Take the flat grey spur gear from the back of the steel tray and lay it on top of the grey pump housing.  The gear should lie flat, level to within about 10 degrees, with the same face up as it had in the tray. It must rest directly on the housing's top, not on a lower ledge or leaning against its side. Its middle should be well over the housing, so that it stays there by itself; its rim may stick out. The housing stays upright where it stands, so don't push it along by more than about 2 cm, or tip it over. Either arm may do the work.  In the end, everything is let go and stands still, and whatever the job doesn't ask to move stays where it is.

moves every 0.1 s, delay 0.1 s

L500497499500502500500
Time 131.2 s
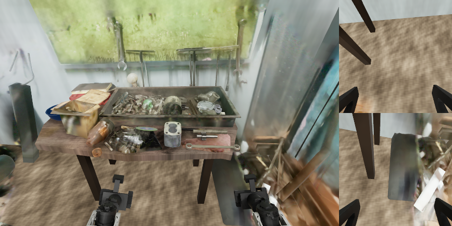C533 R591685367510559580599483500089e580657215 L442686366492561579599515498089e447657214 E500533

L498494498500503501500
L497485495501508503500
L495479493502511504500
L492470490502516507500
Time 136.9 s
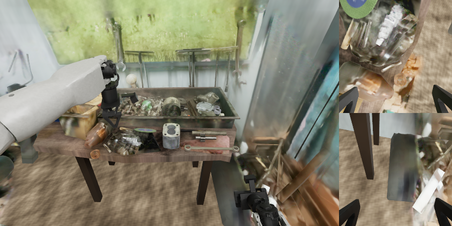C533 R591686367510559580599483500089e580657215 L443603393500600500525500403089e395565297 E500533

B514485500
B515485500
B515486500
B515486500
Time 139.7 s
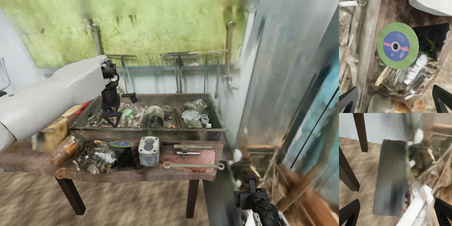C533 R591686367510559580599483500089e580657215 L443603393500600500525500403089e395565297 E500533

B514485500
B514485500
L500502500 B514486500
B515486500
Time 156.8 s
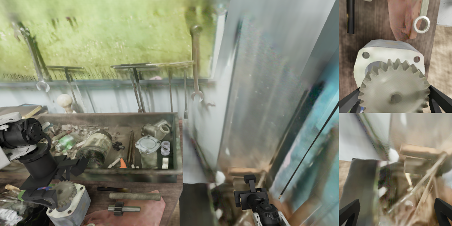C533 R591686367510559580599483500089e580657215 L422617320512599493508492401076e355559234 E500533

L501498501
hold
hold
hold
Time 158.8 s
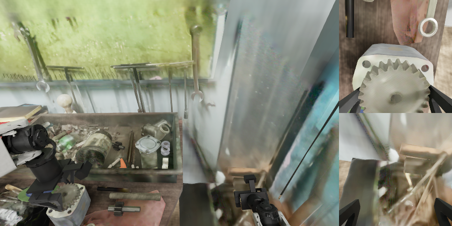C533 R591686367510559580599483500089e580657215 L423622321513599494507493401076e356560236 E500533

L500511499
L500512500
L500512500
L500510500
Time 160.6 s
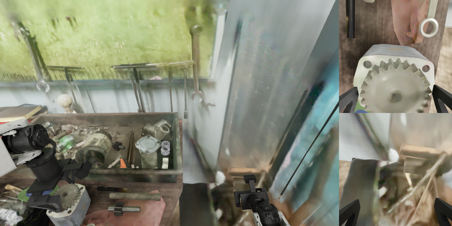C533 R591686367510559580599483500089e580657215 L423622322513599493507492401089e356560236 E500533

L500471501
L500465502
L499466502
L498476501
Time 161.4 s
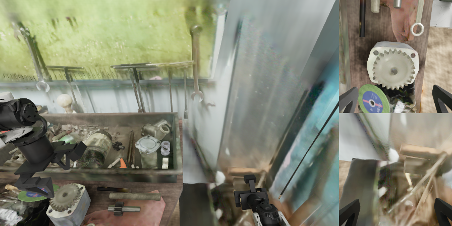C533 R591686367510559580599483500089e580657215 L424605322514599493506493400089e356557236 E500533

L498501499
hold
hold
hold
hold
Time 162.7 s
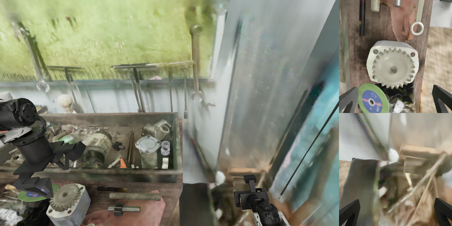C533 R591686367510559580599483500089e580657215 L423605322514599494507493401089e355557236 E500533

hold
hold
hold
hold
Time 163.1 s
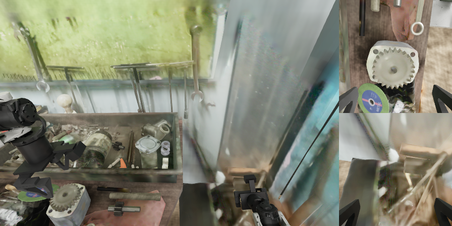C533 R591686367510559580599483500089e580657215 L423605322514599494507493401089e355557236 E500533

done
